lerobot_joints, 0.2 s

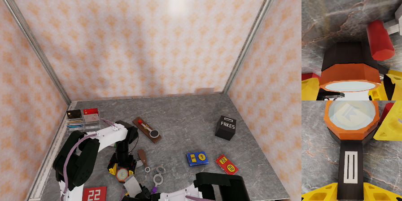R joints 83 109 50 3 31 36, 133 89 15, 56 42 -72, 60 -80 0, 26. L joints -29 118 79 -78 11 -20, 206 137 41, -49 8 -87, -17 -99 0, 71. Camera -49 8 800, 69 -3 -72, -6 -100 -1
{"right_j1.pos": 82.7, "right_j2.pos": 109.1, "right_j3.pos": 50.3, "right_j4.pos": 3.2, "right_j5.pos": 31.2, "right_j6.pos": 36.4, "right_grip.pos": 28, "left_j1.pos": -28.8, "left_j2.pos": 118.4, "left_j3.pos": 79.2, "left_j4.pos": -78.5, "left_j5.pos": 11.1, "left_j6.pos": -19.6, "left_grip.pos": 77}

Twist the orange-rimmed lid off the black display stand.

{"right_j1.pos": 82.7, "right_j2.pos": 109.1, "right_j3.pos": 50.3, "right_j4.pos": 3.2, "right_j5.pos": 31.2, "right_j6.pos": 36.5, "right_grip.pos": 17, "left_j1.pos": -28.8, "left_j2.pos": 118.3, "left_j3.pos": 79.2, "left_j4.pos": -78.5, "left_j5.pos": 11.0, "left_j6.pos": -19.5, "left_grip.pos": 53}
